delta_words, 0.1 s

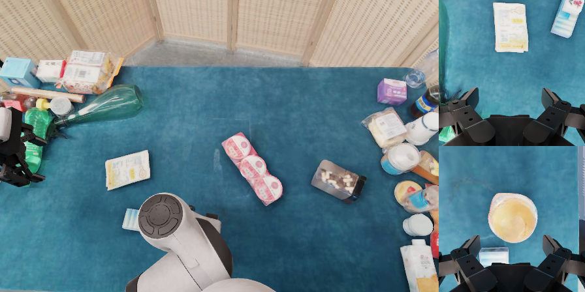R -98 777 76, 0 100 -1, -16 -1 -99, 85. L -444 671 249, 25 97 5, 18 0 -98, 85. Camera 845, -2 92 39, 100 2 0

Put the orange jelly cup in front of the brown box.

R right 14 up 4 near 5 tipaway 1 ccw 1 open 1 L right 0 tipaway 0
